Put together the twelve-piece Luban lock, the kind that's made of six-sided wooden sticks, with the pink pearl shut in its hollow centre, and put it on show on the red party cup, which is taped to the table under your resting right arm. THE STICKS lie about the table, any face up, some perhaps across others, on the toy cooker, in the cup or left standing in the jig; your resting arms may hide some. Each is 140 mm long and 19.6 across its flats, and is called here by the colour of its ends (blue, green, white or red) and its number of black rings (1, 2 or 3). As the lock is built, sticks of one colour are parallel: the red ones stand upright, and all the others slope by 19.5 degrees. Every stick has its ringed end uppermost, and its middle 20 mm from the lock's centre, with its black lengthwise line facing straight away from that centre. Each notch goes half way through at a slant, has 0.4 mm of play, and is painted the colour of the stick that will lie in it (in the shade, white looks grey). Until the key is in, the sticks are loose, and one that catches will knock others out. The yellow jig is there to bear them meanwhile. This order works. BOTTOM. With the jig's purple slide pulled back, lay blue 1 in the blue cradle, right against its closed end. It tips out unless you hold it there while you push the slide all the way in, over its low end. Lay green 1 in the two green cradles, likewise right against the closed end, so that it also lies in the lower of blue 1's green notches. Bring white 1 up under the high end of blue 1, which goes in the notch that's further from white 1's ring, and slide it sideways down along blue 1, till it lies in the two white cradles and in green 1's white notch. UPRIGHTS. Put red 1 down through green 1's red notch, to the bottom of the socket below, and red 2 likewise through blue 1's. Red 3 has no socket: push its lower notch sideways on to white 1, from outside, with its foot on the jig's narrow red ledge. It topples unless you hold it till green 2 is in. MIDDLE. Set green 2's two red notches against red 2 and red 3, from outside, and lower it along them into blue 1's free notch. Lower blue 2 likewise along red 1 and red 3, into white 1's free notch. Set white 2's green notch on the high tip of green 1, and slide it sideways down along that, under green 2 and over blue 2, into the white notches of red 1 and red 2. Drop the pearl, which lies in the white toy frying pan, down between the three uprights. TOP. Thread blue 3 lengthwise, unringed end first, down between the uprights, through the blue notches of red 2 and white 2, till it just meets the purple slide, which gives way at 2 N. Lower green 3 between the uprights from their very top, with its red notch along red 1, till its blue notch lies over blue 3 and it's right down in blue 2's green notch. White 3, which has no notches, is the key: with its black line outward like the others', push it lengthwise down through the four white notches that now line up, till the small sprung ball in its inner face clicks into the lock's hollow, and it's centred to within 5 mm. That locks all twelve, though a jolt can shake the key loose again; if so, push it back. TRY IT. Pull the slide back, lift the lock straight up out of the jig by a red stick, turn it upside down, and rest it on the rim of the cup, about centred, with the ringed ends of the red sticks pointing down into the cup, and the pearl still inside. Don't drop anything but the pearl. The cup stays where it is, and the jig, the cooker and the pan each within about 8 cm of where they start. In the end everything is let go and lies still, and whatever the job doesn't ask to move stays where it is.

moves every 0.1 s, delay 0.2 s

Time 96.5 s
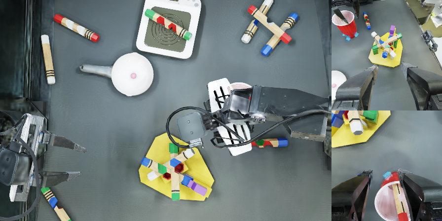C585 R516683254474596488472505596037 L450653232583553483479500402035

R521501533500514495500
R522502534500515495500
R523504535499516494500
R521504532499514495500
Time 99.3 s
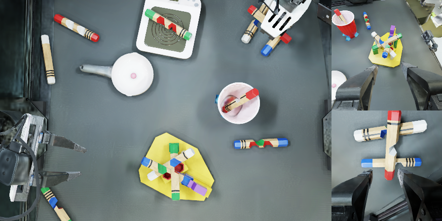C585 R557697315499600500565501576037 L450653232583553483479500402035

R506510506499503499500
R505508504499502498500
R505507503
R504505502
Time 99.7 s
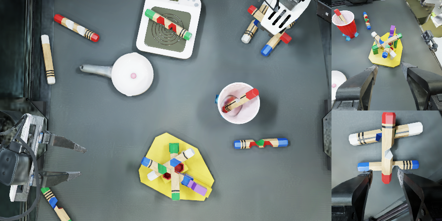C585 R558699317499600501567500575037 L450653232583553483479500402035

R503504502
R503504502
R503503502
R502501502
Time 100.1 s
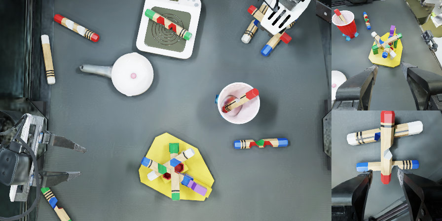C585 R558700317500600500567500574037 L450653232583553483479500402035

R501500502
hold
hold
hold
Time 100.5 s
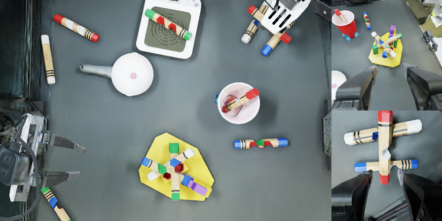C585 R559700317501600500568500574037 L450653232583553483479500402035

hold
R500501499
R501502497
R501511497499500499500
R501518497
R502517497
R502517495
R502516496
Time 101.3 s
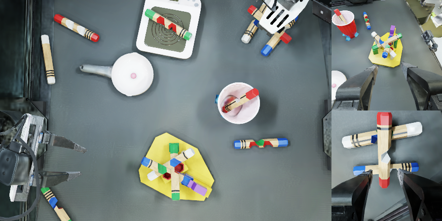C585 R559703318501600500568500573037 L450653232583553483479500402035

R502514495
R502512495
R502512495
R502513495
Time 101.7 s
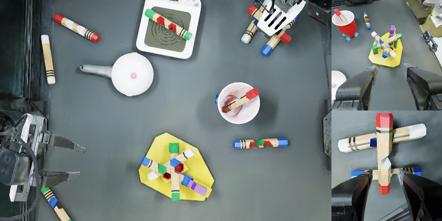C585 R559707318501600500568500573037 L450653232583553483479500402035

R502512495
R502509496
R502504498
R501502497
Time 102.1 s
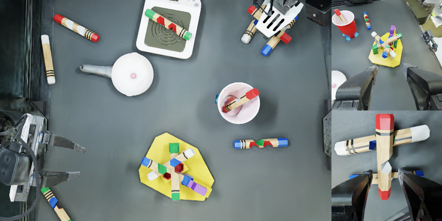C585 R559710318501600500568500573037 L450653232583553483479500402035

R501502498
R501502497
R501501498
R501501498
R501501498
R501501498
R501501498
R501501498
R501501498
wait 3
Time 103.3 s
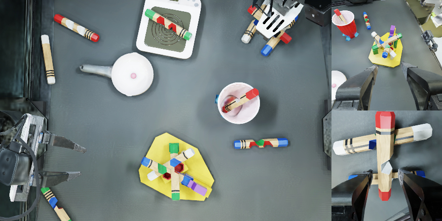C585 R559711318501600499568500573037 L450653232583553483479500402035

R499500500500501500462
R499500500500501500462
R500500500500500500476
R500500500500500500479
R500500500500500500479
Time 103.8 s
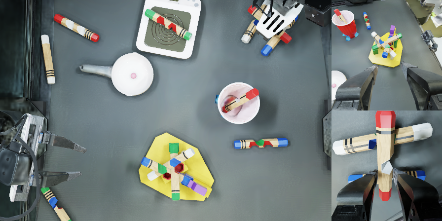C585 R559711317502600499568500573021 L450653232583553483479500402035

R499500500500500500479
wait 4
R497495501501500501490 L501497500
R494491501502499502490 L500496500
R493480500 L507494507498499501500
R493469499502499502490 L513492513495498502500
R487462493507500503490 L522491522491495504500
R482461486511502505490 L526490524489494505500
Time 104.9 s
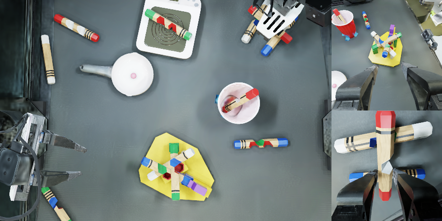C585 R559709317502600498568500573021 L451653233582554482479500402035

R483470487510501505490 L520490517490495503500
R483477483510500505490 L521489517490496503500
R482479481512502505490 L525487520490496503500
R480479480513502505490 L527487524490495503500
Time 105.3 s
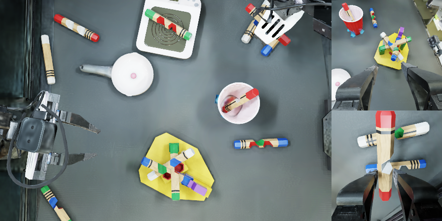C585 R554698312498600508570496572021 L458652242580557482485490402035

R478478478514501505490 L528486525490495503500
R479478478514501505490 L529484525490495503500
R481479480513501505490 L527485523490496502500
R480478479514501505490 L527484524491496502500
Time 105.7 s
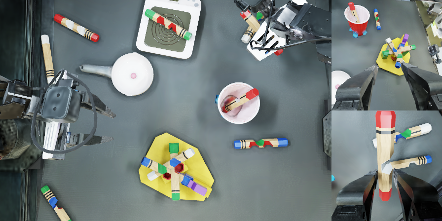C585 R548692305494597522574489567021 L467650250578560480492478403035

R479477480515502505490 L528484525490495502500
R479478481514501505490 L526484524491495502500
R479479480514500505490 L526484525491495502500
R479479480514501505490 L528482525491496502500
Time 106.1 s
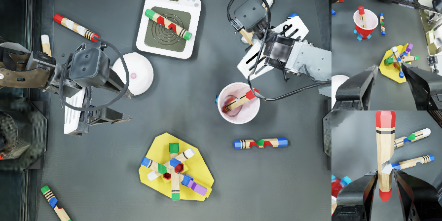C585 R541685298489592538577484562022 L476647260576561478499467405035

R480479480513501504490 L526482524491496501500
R479479480514501504490 L526482524491496501500
R477475481515502505490 L527481525491496501500
R477477482514501504490 L525482524492496501500
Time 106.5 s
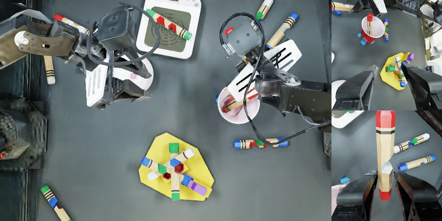C585 R535679290487585551580479556022 L485645269574562476506458410035

R476477481515501504490 L527482522492496501500
R477476482515502505490 L528483520492496501500
R477477482514502505490 L527484518493497501500
R484485489509501503490 L516485511496498499500
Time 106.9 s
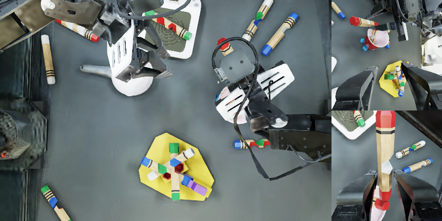C585 R528672282484575565583475550022 L495642278573563473513448415035

R486486491508501502490 L511490502
R486485493508502503490 L510493497
R486485491508501503490 L510494495
R486486490507500503490 L510493493
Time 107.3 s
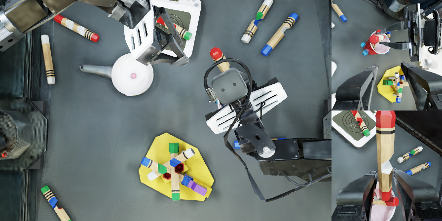C585 R524668278484567573585472544022 L501643283572563472517444419035

R488488492506500503490 L509491492
R490490494505500503490 L508490492
R490489495505500503490 L507490493
R491490495505501502490 L506490494
